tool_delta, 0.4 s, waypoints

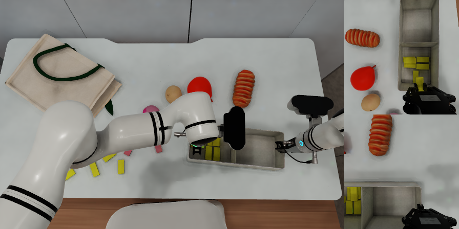R 336 777 122, 0 100 0, 99 0 -11, 2. L 67 749 146, 7 99 9, -6 9 -99, 19. Camera 841, -1 96 30, 100 1 0

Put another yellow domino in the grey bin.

R500500500500500500498 L501503533500501504481
